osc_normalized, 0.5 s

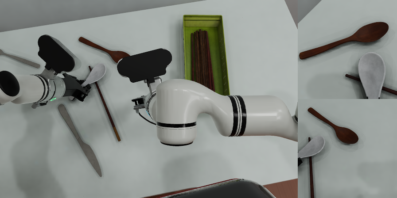R 392 -37 82, 46 1 -89, 2 -100 0, 20. L 497 123 15, 35 -37 -86, -83 -55 -10, 17. Camera 110 33 781, 37 -9 -92, -24 -97 0

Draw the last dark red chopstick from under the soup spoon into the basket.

[-0.058, 0.353, -0.034, -0.004, 0.022, 0.135, 0.32, 0.000, 0.000, 0.000, 0.000, 0.000, 0.000, 0.55]
